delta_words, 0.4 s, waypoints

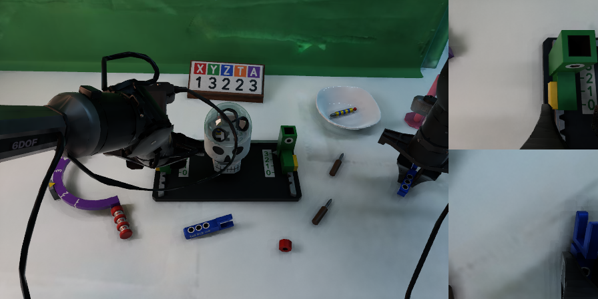R 341 516 406, 7 99 11, 83 0 -56, 14. L -90 472 403, -1 87 50, 100 0 2, 35. Camera 537, 2 75 67, 100 -3 0

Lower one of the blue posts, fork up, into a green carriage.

R left 1 up 24 near 1 tipaway 0 close 12 L right 0 open 1
